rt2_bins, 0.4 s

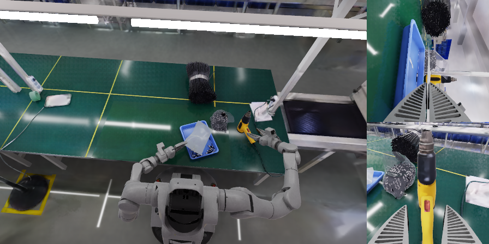R 593 -476 127, 71 41 -58, 50 -87 0, 77. L 480 25 82, 63 -76 -12, 8 -9 99, 3. Camera -175 7 1374, 55 3 -84, 8 -100 1

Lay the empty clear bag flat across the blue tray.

0 128 128 128 128 128 128 89 130 126 123 131 130 128 255
